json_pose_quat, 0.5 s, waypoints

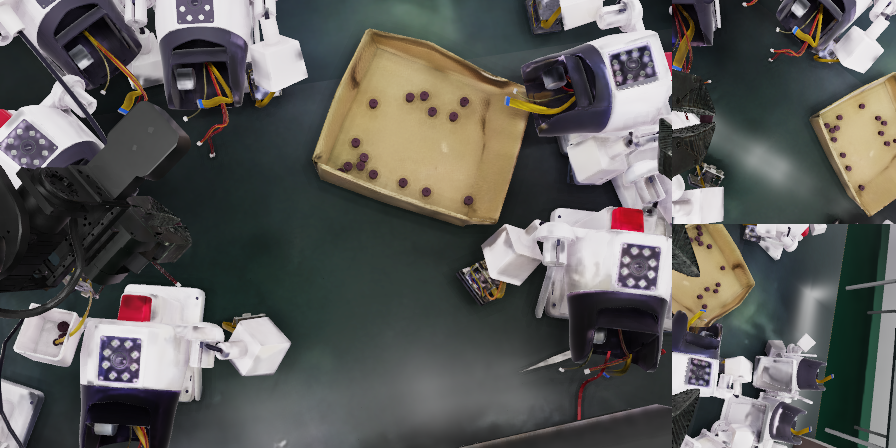R 378 -329 356, 78 22 -58, 28 -96 1, 95. L 357 188 238, 18 -27 -95, -84 -55 0, 7. Camera 169 44 996, 21 -4 -98, -16 -99 0
{"right": {"position": [0.378, -0.329, 0.356], "rotation": [0.060, -0.879, -0.131, -0.454], "gripper": 0.095}, "left": {"position": [0.357, 0.188, 0.238], "rotation": [0.080, 0.868, -0.468, 0.144], "gripper": 0.007}}

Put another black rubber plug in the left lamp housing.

{"left": {"position": [0.305, 0.293, 0.246], "rotation": [0.068, 0.884, -0.442, 0.133], "gripper": 0.004}}
